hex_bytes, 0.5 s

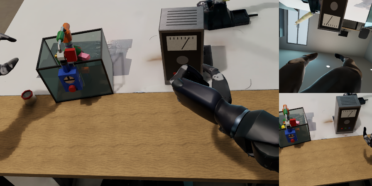R 48 438 418, 3 17 99, -99 17 1, 37, tips -19 73 181, -21 133 190, -26 87 129, -44 91 126, -64 96 121. L -388 449 554, 84 37 40, 3 -76 65, 39, tips 10 93 158, 9 160 163, 19 114 109, 37 109 105, 54 114 103. Camera 710, -11 76 64, 99 14 0

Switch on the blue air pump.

7E17F780580D80080B7DF8008008008008008008008008008008008008008008008008008008008008006F4800800800800800800800800800800800800800800800
